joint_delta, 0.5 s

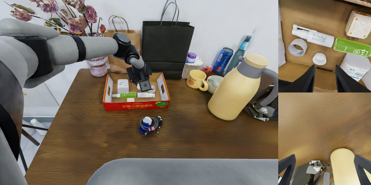R joints -45 138 -41 -140 -21 -55 -41, 250 -341 264, 0 0 -100, 50 87 0, 89. L joints -68 25 -72 -73 -36 -28 -58, 567 53 104, 19 -4 -98, -27 96 -10, 31. Torso joints 529. Base. Camera 62 58 554, 70 0 -71, 0 -100 1

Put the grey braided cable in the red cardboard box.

L487549481343368195586558 B500500500
